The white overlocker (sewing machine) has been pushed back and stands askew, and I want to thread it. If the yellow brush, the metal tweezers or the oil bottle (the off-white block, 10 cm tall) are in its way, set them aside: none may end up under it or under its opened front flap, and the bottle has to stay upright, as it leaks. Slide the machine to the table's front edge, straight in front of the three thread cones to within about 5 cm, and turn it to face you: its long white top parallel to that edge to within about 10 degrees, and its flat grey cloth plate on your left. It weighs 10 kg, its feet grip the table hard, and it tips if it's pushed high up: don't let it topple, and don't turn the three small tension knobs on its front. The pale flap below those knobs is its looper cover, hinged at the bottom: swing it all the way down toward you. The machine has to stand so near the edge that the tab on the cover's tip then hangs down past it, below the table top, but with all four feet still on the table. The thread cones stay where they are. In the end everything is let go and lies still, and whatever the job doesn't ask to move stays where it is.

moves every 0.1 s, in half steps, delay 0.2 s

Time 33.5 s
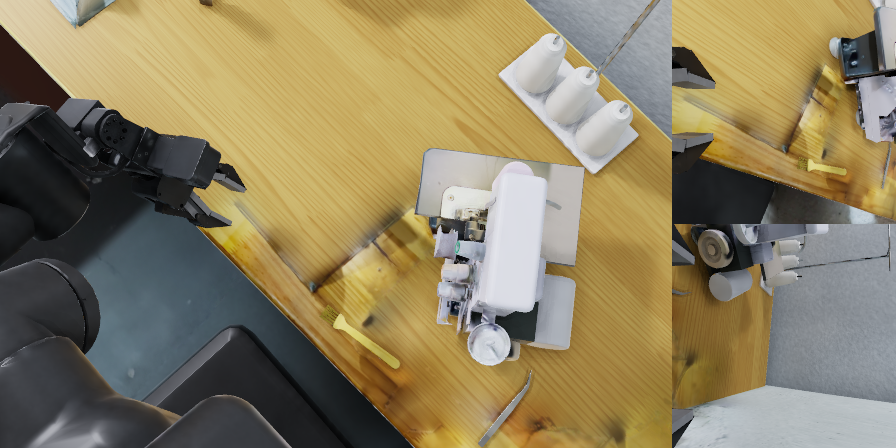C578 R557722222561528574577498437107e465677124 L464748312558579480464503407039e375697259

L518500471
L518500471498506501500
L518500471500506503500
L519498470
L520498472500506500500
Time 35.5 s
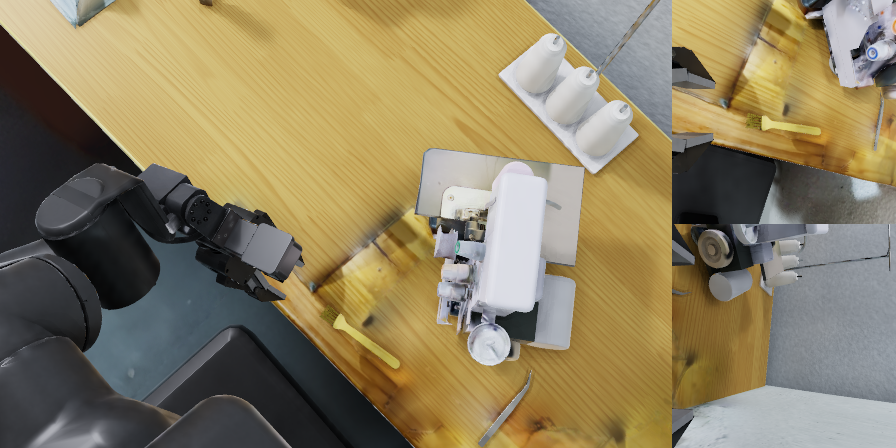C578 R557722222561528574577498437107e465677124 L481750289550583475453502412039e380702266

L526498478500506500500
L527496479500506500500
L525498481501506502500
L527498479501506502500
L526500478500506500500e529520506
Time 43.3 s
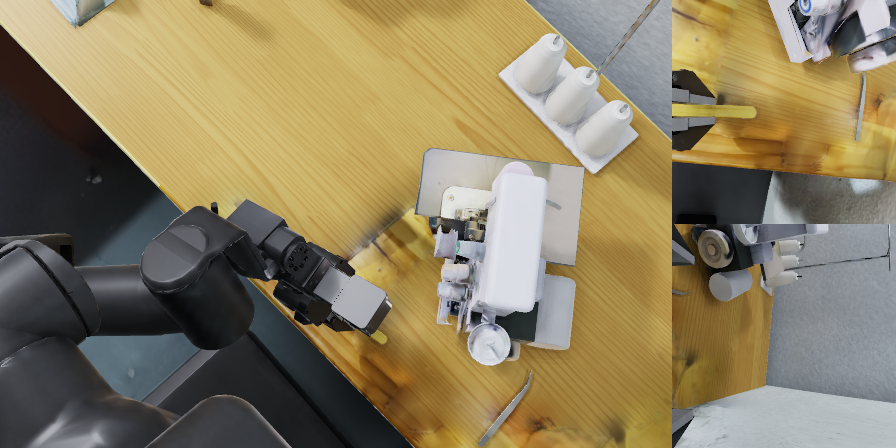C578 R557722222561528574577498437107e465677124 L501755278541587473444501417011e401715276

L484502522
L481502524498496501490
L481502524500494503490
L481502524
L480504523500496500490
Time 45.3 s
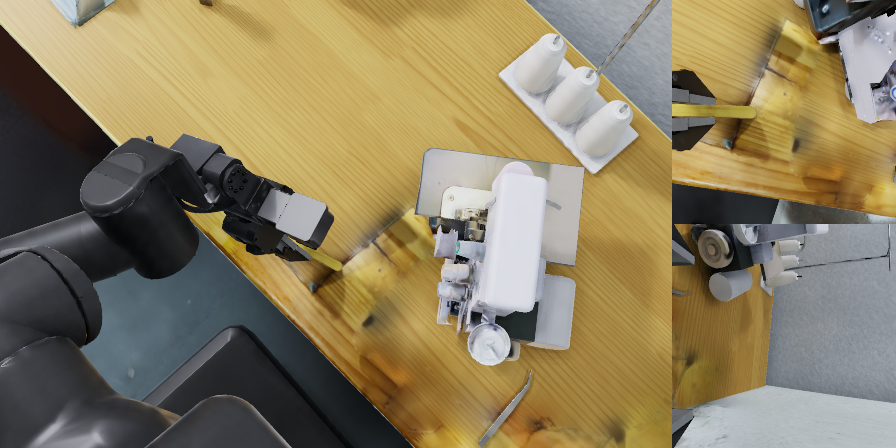C578 R557722222561528574577498437107e465677124 L486755301545587478454501411011e388708275

L478506524500496503490
L480504526500494503490
L485504516
L485504516
L482504519500496500490
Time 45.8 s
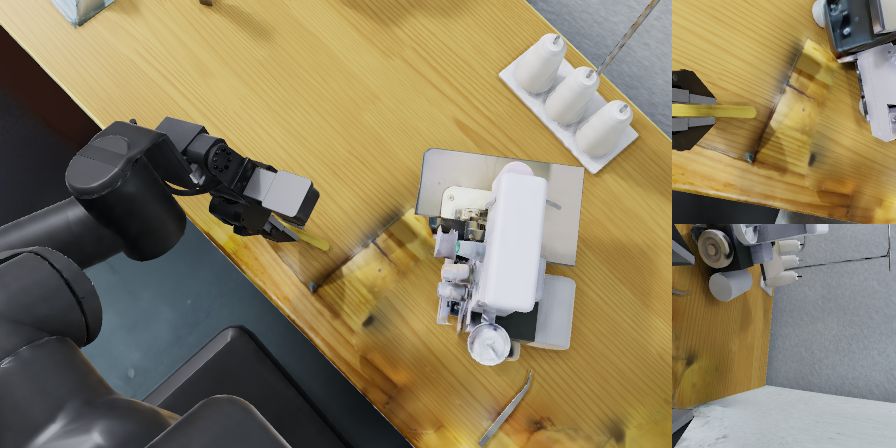C578 R557722222561528574577498437107e465677124 L482756307545587479457501410011e387706274

L480506526
L480506523498494501490
L478504524
L480504523498496501490
L481506524
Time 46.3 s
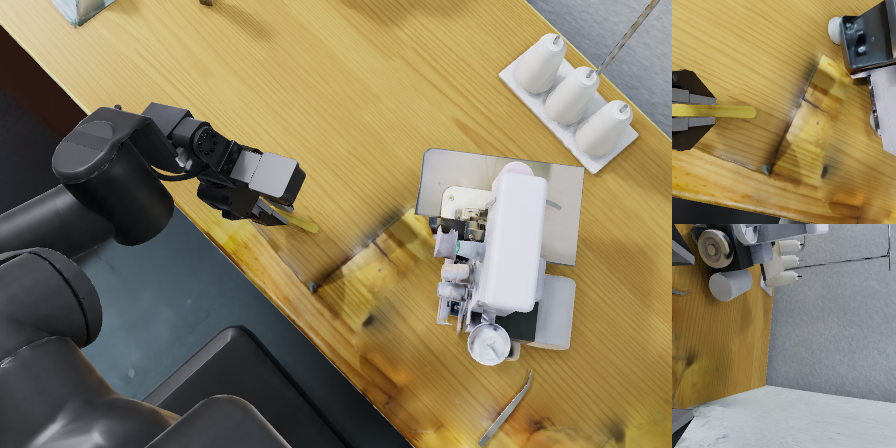C578 R557722222561528574577498437107e465677124 L479756312546587481460501408011e385705274

L485506516498496501490
L483504517
L482504519498496501490
L480504523500494500490
L480504523
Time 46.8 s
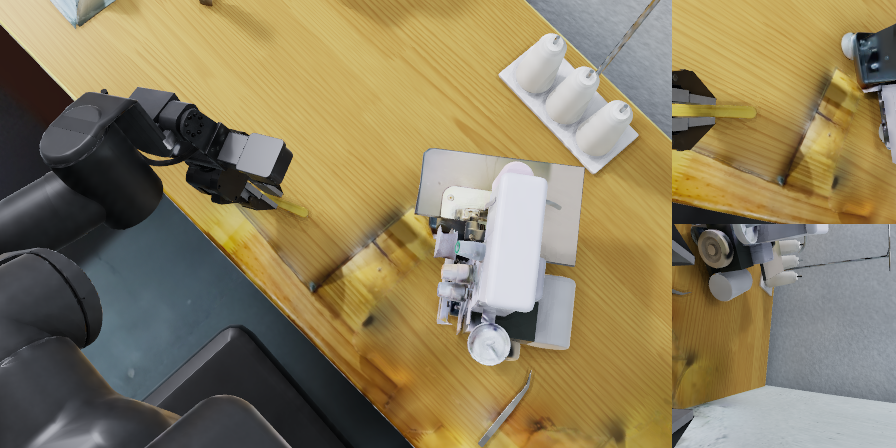C578 R557722222561528574577498437107e465677124 L475756318546587482462501407011e384705274

L482506521498496501490
L483506520
L486504517498496501490
L488502516
L491502514
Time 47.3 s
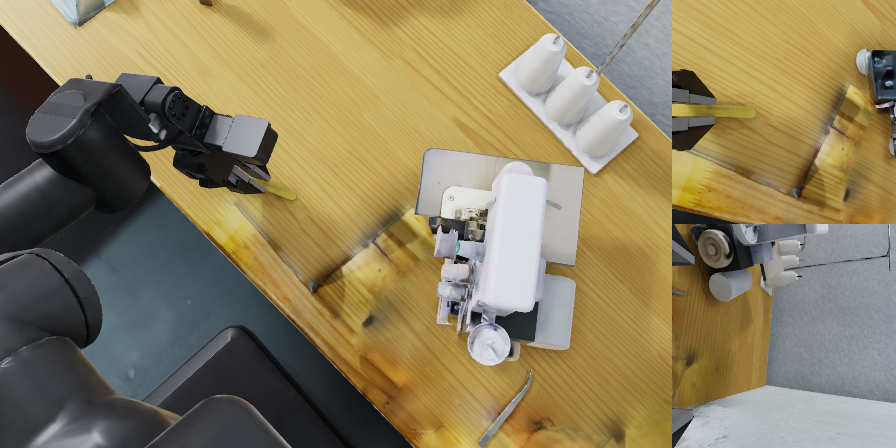C578 R557722222561528574577498437107e465677124 L471757322547587483465500406011e384704274

L492502509
L494504508500498500490
L494506508
L492508509
L494508508500498500490
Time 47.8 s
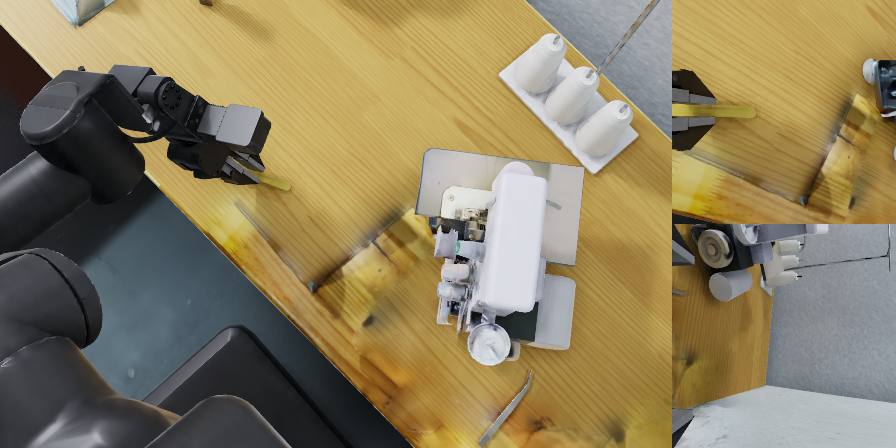C578 R557722222561528574577498437107e465677124 L469757326547587484467501406011e384704275

L494506508
L492506507
L492508507498496501490
L492508507
L494508508
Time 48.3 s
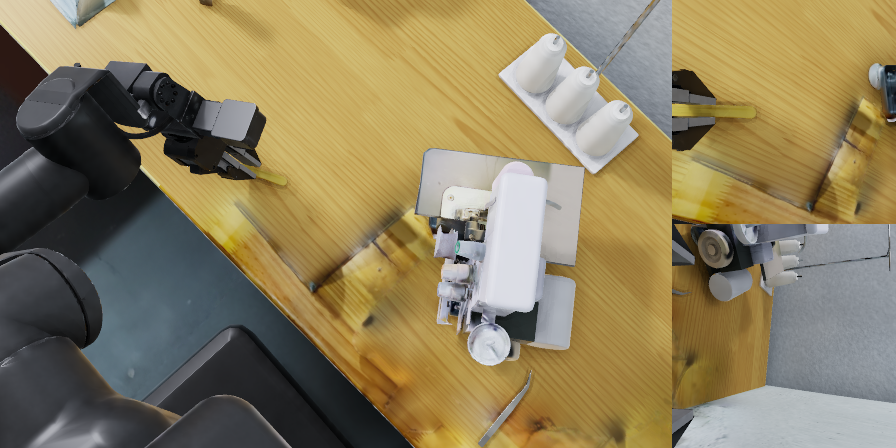C578 R557722222561528574577498437107e465677124 L468758328547587484467501405011e384704275

L495506510
L497504505
L497506503
L498510501
L500512500
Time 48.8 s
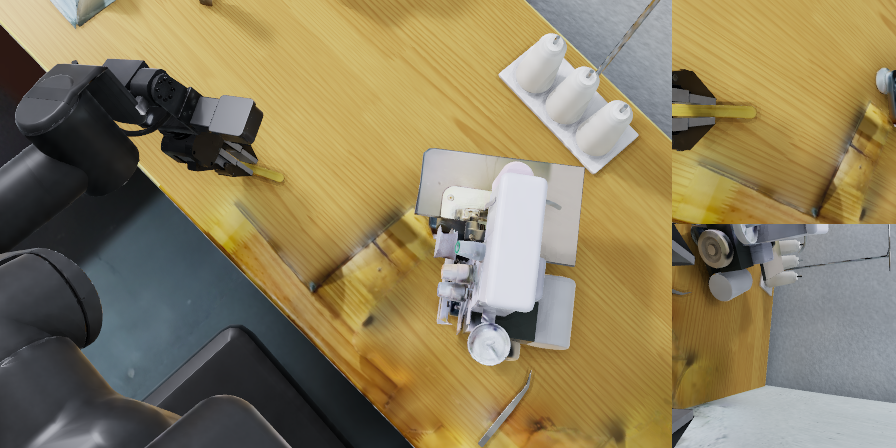C578 R557722222561528574577498437107e465677124 L467759329547587484468500405011e384704275

L502510499
L500506497500500500524
L499502498500498500524
L499502498500498500519
L499502498500500500505
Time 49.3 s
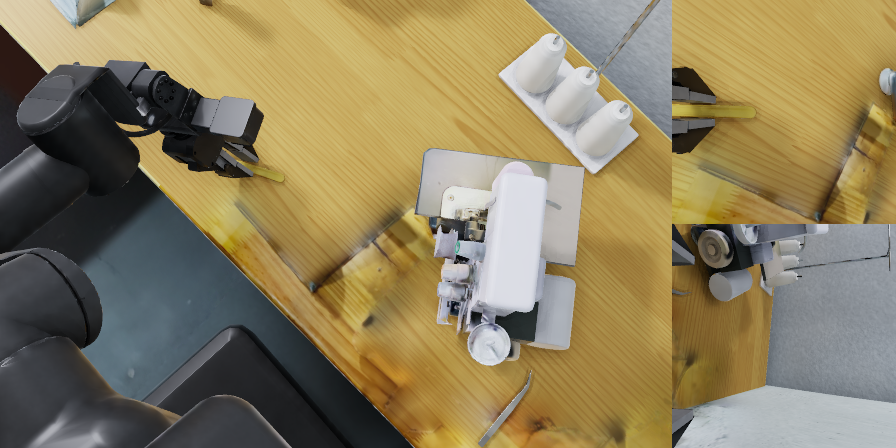C578 R557722222561528574577498437107e465677124 L467761329547587485469501405021e384704275

L499502498
L497502500
L497502500
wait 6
L507474499494498500507
L516448500490496501507
L528454508490496498505
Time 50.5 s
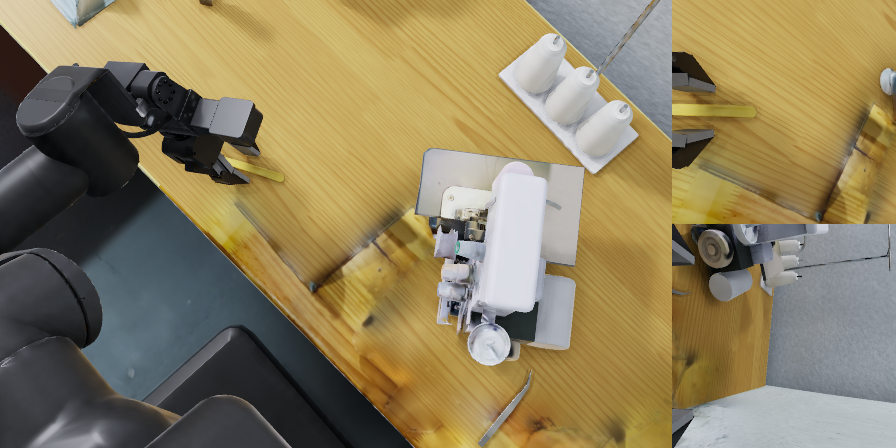C578 R557722222561528574577498437107e465677124 L466761329547587484469499405034e384704275

L532476506486494496500
L532488504482494497500
L530490503485494498500
L531490505486494499500
L531490502483494499500
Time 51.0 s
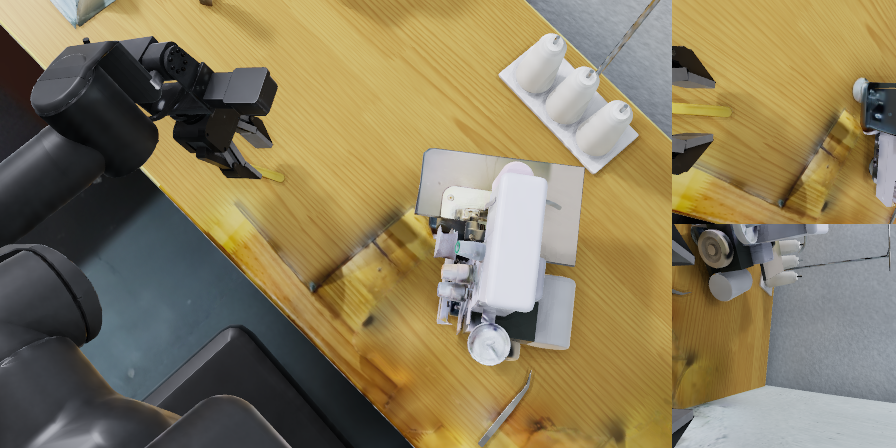C578 R557722222561528574577498437107e465677124 L471754329549584475473487404040e388706281

L534488505483494499500
L529488506483494499500
L530488503485494498500e517496535
L530490503485494498500e517494535
L528490505484494500500
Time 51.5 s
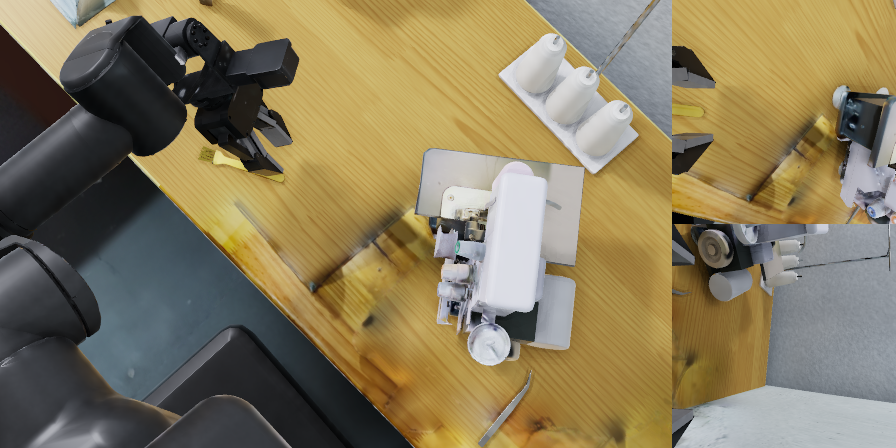C578 R557722222561528574577498437107e465677124 L479751329552578464479471407040e396708288

L528490505483494499500
L531488505483494499500
L531490505483494499500
L534488502483494499500e522494528
L530490503483494499500e519492528
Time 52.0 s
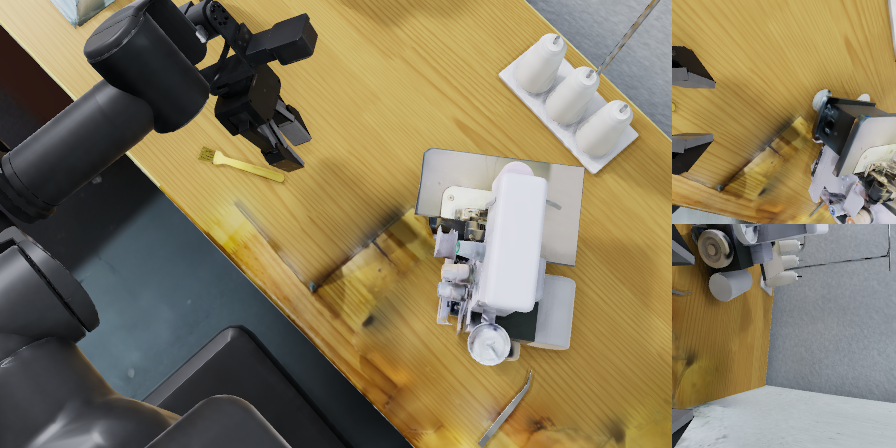C578 R557722222561528574577498437107e465677124 L485749330554572456484458411040e401708294

L527490506486494499500
L530490503483492499500
L531488502482494497500
L530490503485494498500
L530490503483494499500e523494523
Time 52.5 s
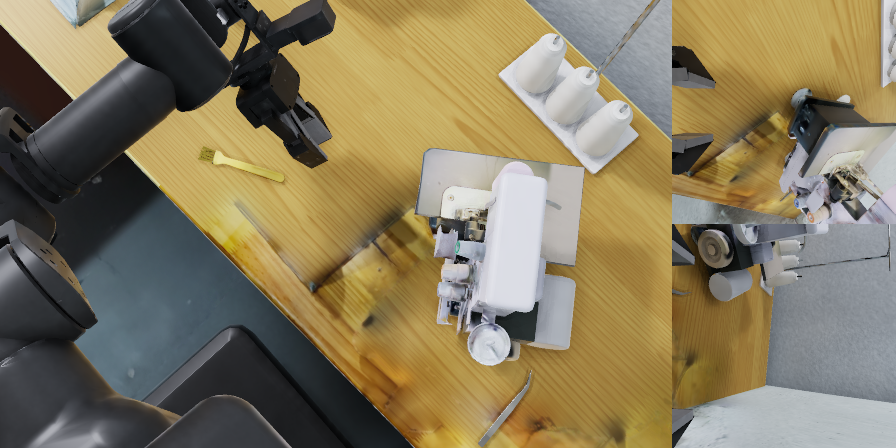C578 R557722222561528574577498437107e465677124 L492747330558564449489444418040e408708300

L531488502483494499500e522490526
L528490508484492500500
L527490503483494499500
L530490501483494499500
L531490502483494499500
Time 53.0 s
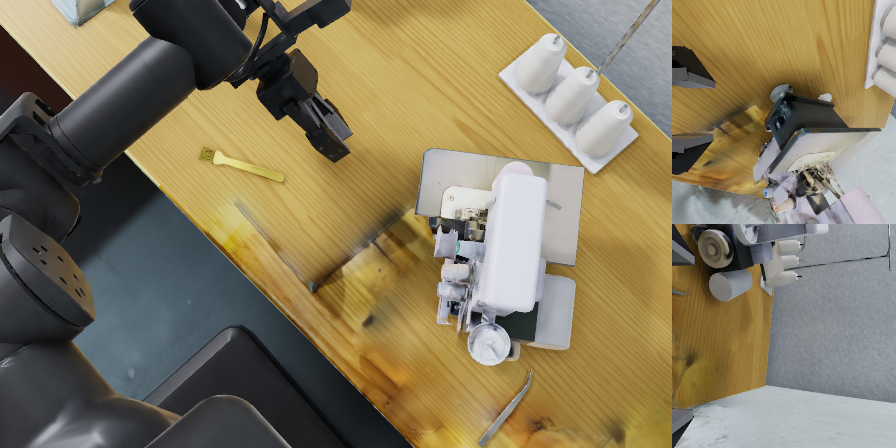C578 R557722222561528574577498437107e465677124 L500745330562553442493430428040e415707305

L532488504482494497500
L530488503483494499500
L530488503483494499500e521490518
L531488502483494499500e521490518
L527490506484492500500
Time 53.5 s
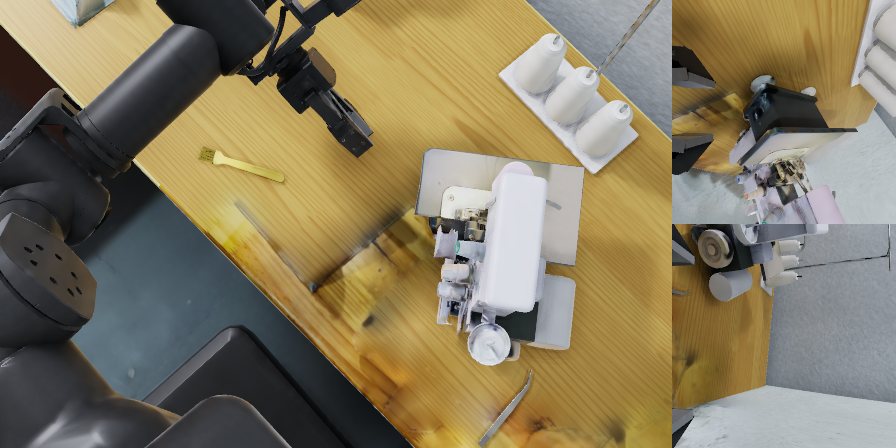C578 R557722222561528574577498437107e465677124 L506743331566544439496421439040e422708307

L527490503483494499500
L528492502483494499500
L531490502483494499500
L533490501482494497500
L528490502483494499500
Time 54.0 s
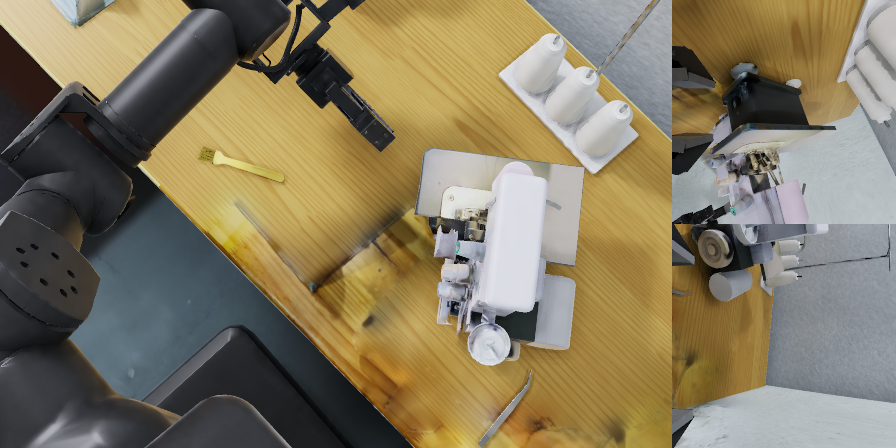C578 R557722222561528574577498437107e465677124 L514740331570532436499411454040e429706309

L530492501484494500500
L531492499486494499500
L531492499485494498500e523490509
L533492501483494499500e523488512
L522496504490496501500
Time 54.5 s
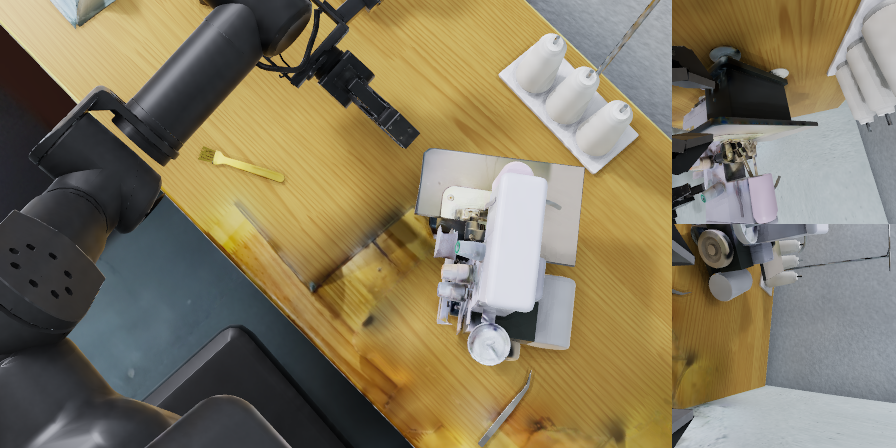C578 R557722222561528574577498437107e465677124 L521739331574521436500405468040e437706310

L526496499489496499500
L527498498487496501500
L527496498489496499500
L524494500490496498500
L523496499489496499500
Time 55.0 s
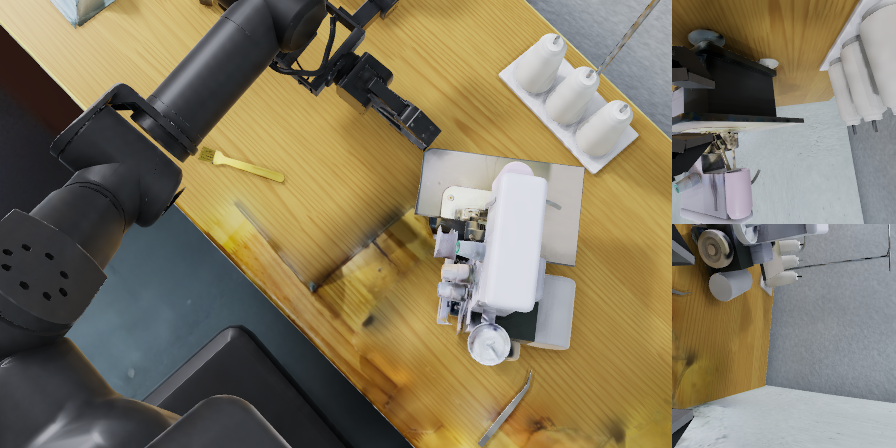C578 R557722222561528574577498437107e465677124 L527739330577514437501402479040e443704311

L520496499492496499500
L516496500494496500500
L514496501494498500500e504490510
L516496500494498500500e505488512
L510502502496498501500
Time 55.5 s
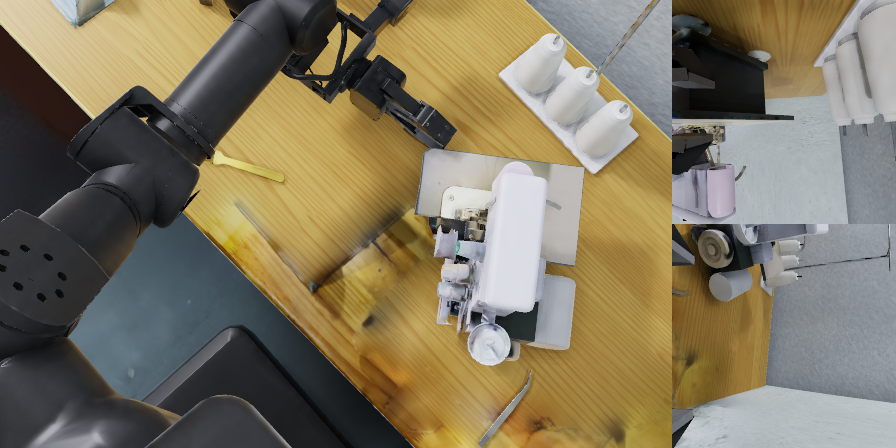C578 R557722222561528574577498437107e465677124 L532738330579509439501401487040e447703311

L513500499494498500500
L514498498494498500500
L513496499
L511496501497498500500
L511496501494498500500
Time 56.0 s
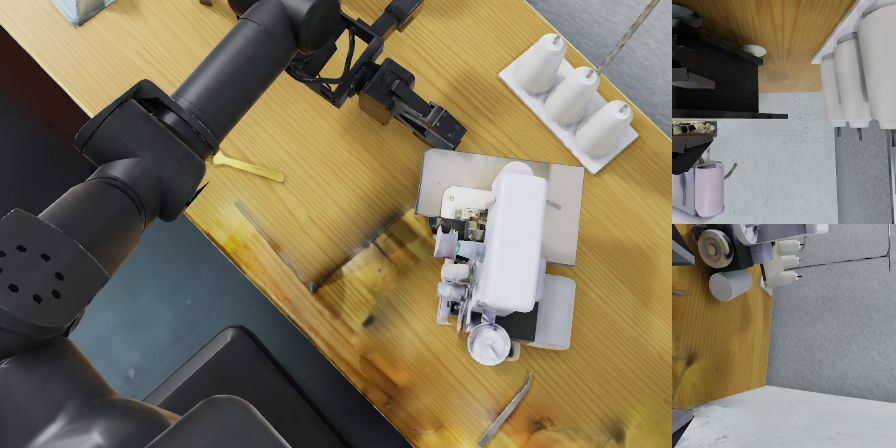C578 R557722222561528574577498437107e465677124 L535738330580505440500400493040e449701312

L513498499e505488512
L513496499496498498500e503488513
L507502502497498503500
L508502501496500501500
L513496499496500498500
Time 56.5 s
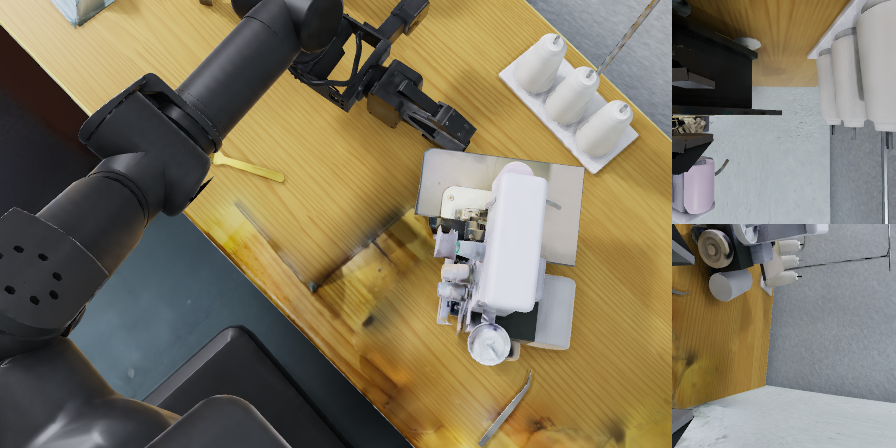C578 R557722222561528574577498437107e465677124 L538738329581501442499400497040e451700313

L511498498
L504498499
hold
hold
hold
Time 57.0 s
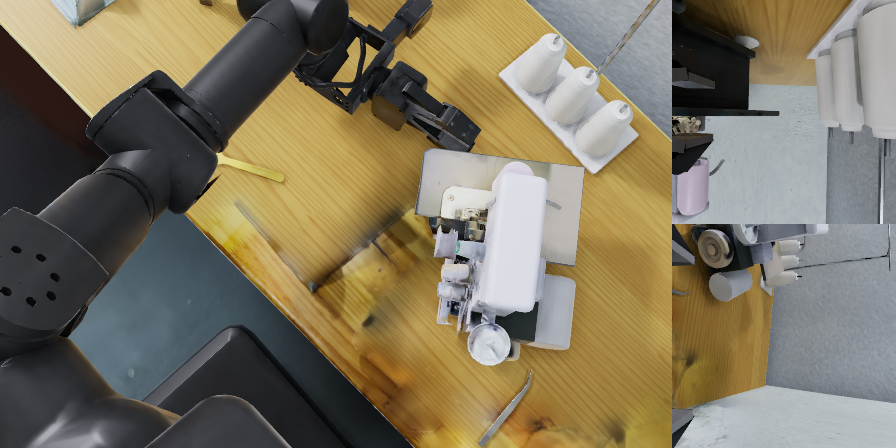C578 R557722222561528574577498437107e465677124 L539738329582500442500400500040e453699313

hold
L507498496498500501492
L515498493498500501492
L518498490500500500494
L516498491
L512498492
L512498492
L510498494
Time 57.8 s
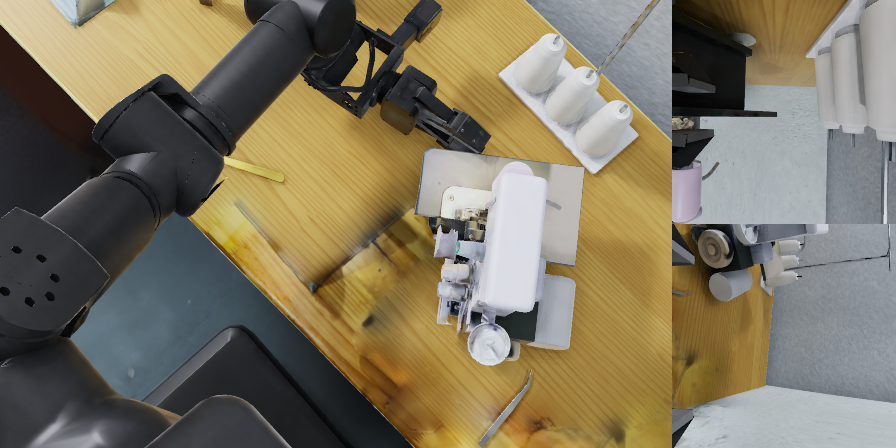C578 R557722222561528574577498437107e465677124 L542738328582501442501400499033e455699313

L510496494e495496507
L509498495e494496508
L505508496
L505502496
L507498496
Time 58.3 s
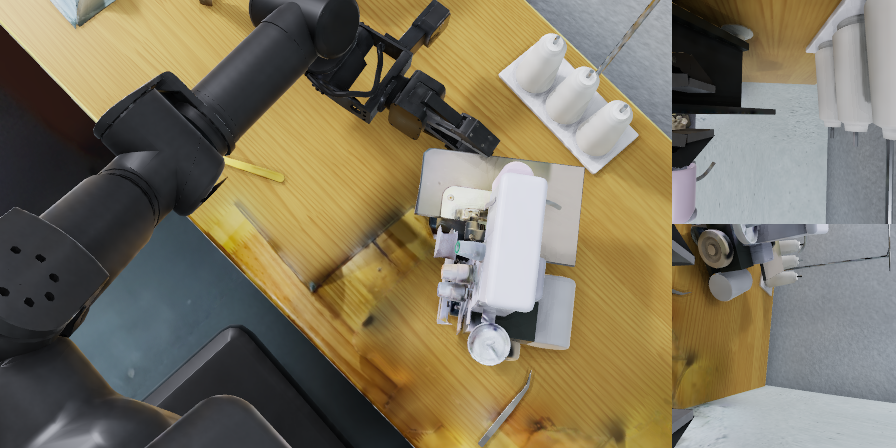C578 R557722222561528574577498437107e465677124 L545738326582500442500400500032e455698313

L509498495
L510498494
L509498495
L509498495
L509498495e495496507
